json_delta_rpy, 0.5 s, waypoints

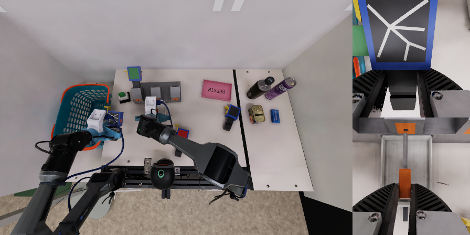R 309 87 60, 44 5 -90, 5 -100 -3, 16. L 224 288 95, 35 -4 -94, -14 -99 -1, 36. Camera 111 -27 698, 28 1 -96, 1 -100 -1

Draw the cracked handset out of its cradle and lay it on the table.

{"right": {"position": {"x": 2.0, "y": -2.0, "z": 0.0}, "rotation": {"roll": -1.4, "pitch": -0.9, "yaw": -0.7}, "grip": 0.00}, "left": {"position": {"x": -0.8, "y": 0.9, "z": -1.1}, "rotation": {"roll": -0.3, "pitch": -0.3, "yaw": -0.7}, "grip": 0.00}}
